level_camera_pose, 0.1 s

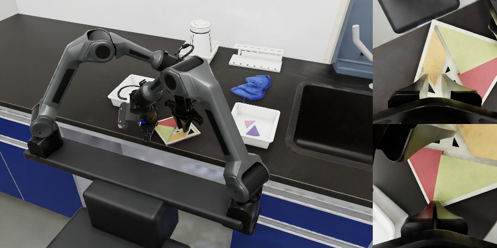R -119 709 898, 9 81 57, -7 58 -81, 0. L -11 698 865, 1 100 1, -72 0 70, 19. Camera 730, 0 62 78, 100 0 0
R470677475509581557493558419000 L497674466501600501428500570019

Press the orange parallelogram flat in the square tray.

R470678474509582556494557418000 L499676469500600500415500553012
